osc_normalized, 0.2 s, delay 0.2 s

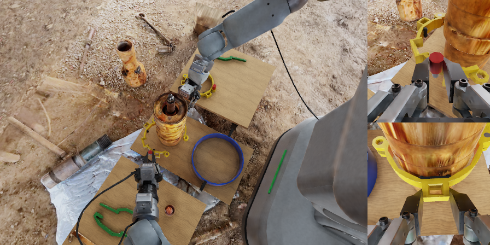R 438 -58 138, 6 68 -73, 100 0 8, 30. L 448 142 167, 49 -75 -44, -85 -52 -6, 15. Camera 255 238 917, 18 -32 -93, -87 -49 0

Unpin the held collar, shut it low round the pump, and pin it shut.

[0.000, 0.000, 0.003, 0.000, 0.000, 0.000, 1.00, -0.107, -0.074, -0.015, 0.009, 0.012, -0.113, 1.00]
